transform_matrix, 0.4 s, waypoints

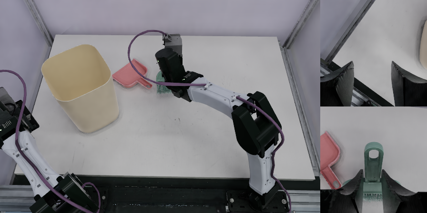R 471 -6 173, 92 4 -38, 6 -100 3, 24. L 191 482 177, 55 42 -72, 61 -79 1, 55. Camera -173 12 956, 50 2 -87, 2 -100 -1
right matrix: 0.382 0.062 0.922 0.471 0.055 -0.997 0.044 -0.006 0.923 0.034 -0.384 0.173; gripper: 0.024
left matrix: 0.563 0.614 0.553 0.191 0.446 -0.789 0.422 0.482 0.696 0.009 -0.718 0.177; gripper: 0.055

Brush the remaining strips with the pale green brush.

right matrix: 0.270 0.017 0.963 0.493 0.023 -1.000 0.011 -0.014 0.963 0.019 -0.270 0.209; gripper: 0.000
